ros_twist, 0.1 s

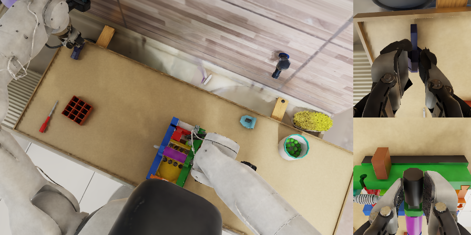R 268 -48 134, 0 0 -100, -100 -1 0, 21. L 479 490 73, 9 -1 -100, -5 -100 0, 8. Camera 189 1 1060, 19 8 -98, 40 -91 0

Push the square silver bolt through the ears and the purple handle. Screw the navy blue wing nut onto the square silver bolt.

right_twist: {linear: {x: 0.001, y: 0.010, z: 0.001}, angular: {x: 0.00, y: 0.00, z: 0.00}}
right_gripper: {position: 0.016}
left_twist: {linear: {x: 0.000, y: 0.000, z: 0.000}, angular: {x: 0.00, y: 0.00, z: 0.00}}
left_gripper: {position: 0.000}
